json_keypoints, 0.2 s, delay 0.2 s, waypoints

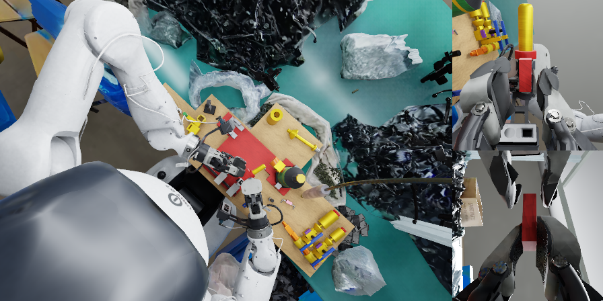R 271 -102 268, 54 80 25, -26 -13 96, 11. L 271 -65 273, 31 -95 -4, -25 -12 96, 22. Camera 241 -31 985, 6 6 -100, 69 -73 0
{"right": {"points": [206.1, -198.5, 237.3, 275.2, -100.4, 252.6, 267.1, -104.3, 282.7]}, "left": {"points": [233.9, 48.8, 277.8, 266.2, -67.7, 293.0, 276.7, -62.4, 252.6]}}

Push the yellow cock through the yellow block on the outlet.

{"right": {"points": [205.4, -198.1, 237.4, 273.7, -101.3, 258.4, 268.5, -103.8, 277.6]}, "left": {"points": [229.6, 60.7, 278.6, 261.9, -55.8, 294.3, 272.5, -50.5, 252.9]}}
